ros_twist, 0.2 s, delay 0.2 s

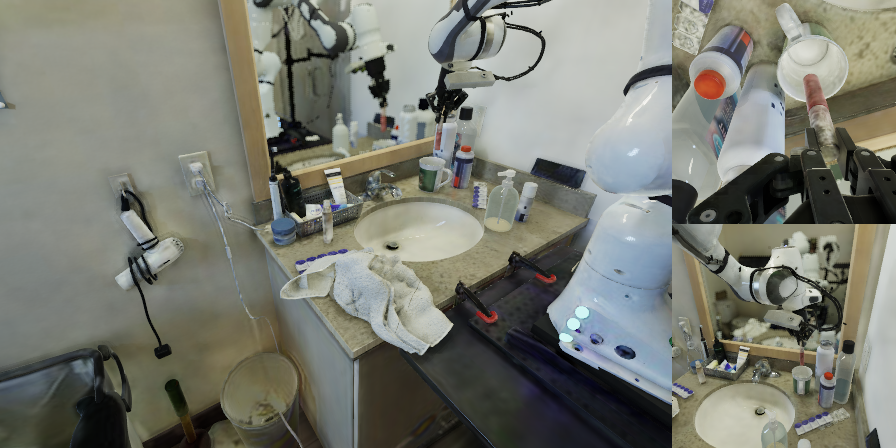R 635 -270 252, 25 -13 -96, 40 92 -2, 17. Camera -103 602 523, 73 -45 -52, -54 -84 -3

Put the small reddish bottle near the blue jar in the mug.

twist: {linear: {x: 0.023, y: 0.002, z: -0.018}, angular: {x: -0.03, y: 0.02, z: 0.03}}
gripper: {position: 0.000}
